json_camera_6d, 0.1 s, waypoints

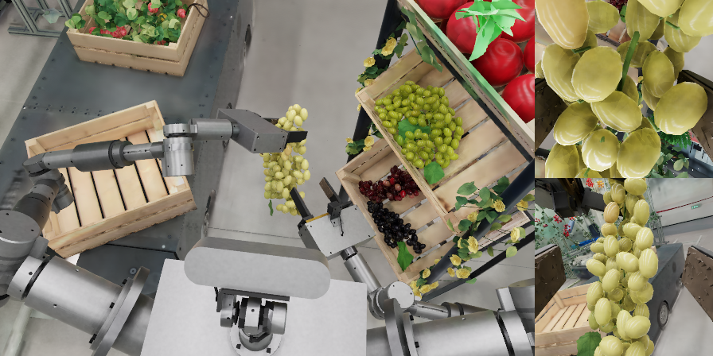R 98 27 1011, -46 -80 38, 84 -25 49, 77. L 54 -112 1023, 76 -7 64, -60 -44 67, 70. Camera 1313, 0 -50 -87
{"right": {"position": [0.098, 0.027, 1.011], "rotation": [0.297, -0.538, -0.789, 0.836, -0.253, 0.487], "gripper": 0.077}, "left": {"position": [0.054, -0.112, 1.023], "rotation": [-0.235, 0.896, 0.376, -0.601, -0.438, 0.669], "gripper": 0.070}}

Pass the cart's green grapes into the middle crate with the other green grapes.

{"right": {"position": [0.099, 0.025, 1.010], "rotation": [0.303, -0.534, -0.790, 0.835, -0.250, 0.489], "gripper": 0.078}, "left": {"position": [0.055, -0.110, 1.022], "rotation": [-0.239, 0.894, 0.380, -0.597, -0.444, 0.668], "gripper": 0.029}}
